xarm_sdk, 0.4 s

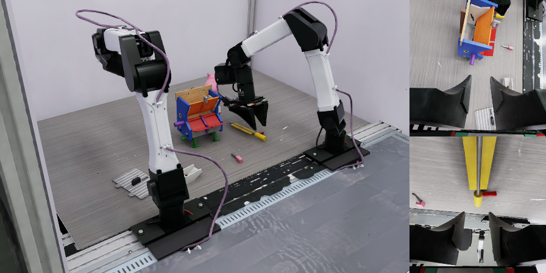R 212 -166 49, -31 2 -95, 11 -99 -6, 41. L 324 140 199, -9 -85 -53, -96 -6 26, 34. Camera -726 720 745, 71 -50 -50, -58 -82 0
right.set_servo_cartesian([212.5, -165.9, 49.2, -176.6, 17.5, 7.2])
right.set_gripper_position(391)
left.set_servo_cartesian([324.5, 139.9, 199.0, 153.4, -54.0, -64.2])
left.set_gripper_position(328)

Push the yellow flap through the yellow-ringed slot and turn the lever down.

right.set_servo_cartesian([214.8, -168.9, 45.1, -174.2, 15.9, 7.6])
right.set_gripper_position(398)
left.set_servo_cartesian([324.5, 139.9, 199.0, 153.4, -53.9, -64.2])
left.set_gripper_position(335)
